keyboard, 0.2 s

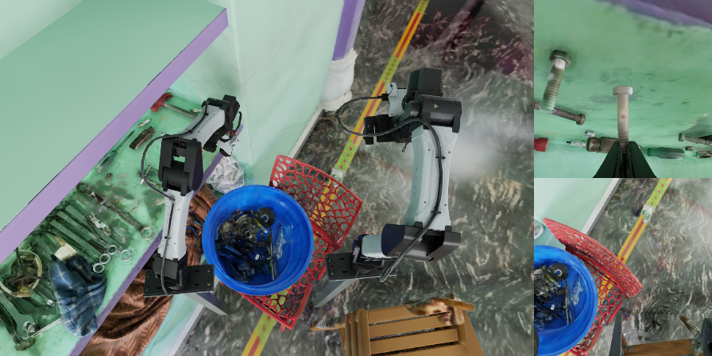R 302 641 489, -4 88 48, 100 2 6, 98. L -253 886 634, -59 79 14, -17 5 -98, 6. Camera 946, -1 87 49, 100 1 0

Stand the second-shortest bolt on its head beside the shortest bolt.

L> d10 f5 s3 e2 j7 x6
